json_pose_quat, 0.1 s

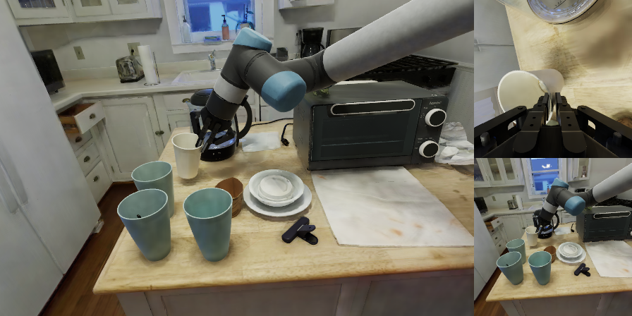R 842 169 127, 39 33 -86, -66 -55 -51, 9. Camera 302 466 409, 70 -53 -48, -63 -77 -6
{"arm": {"position": [0.842, 0.169, 0.127], "rotation": [0.243, -0.874, 0.406, -0.111], "gripper": 0.009}}

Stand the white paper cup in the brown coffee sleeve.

{"arm": {"position": [0.823, 0.169, 0.137], "rotation": [0.234, -0.876, 0.408, -0.106]}}
